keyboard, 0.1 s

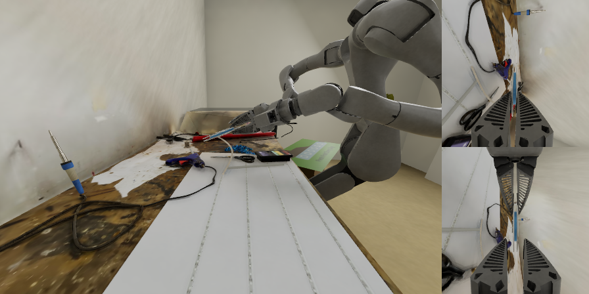R 60 142 803, -87 25 -42, -35 -93 16, 44. L 54 128 702, -72 37 59, -35 -93 15, 13. Camera 327, 0 28 96, 100 1 0

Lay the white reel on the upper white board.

R> d9 r4 w4 L> x13
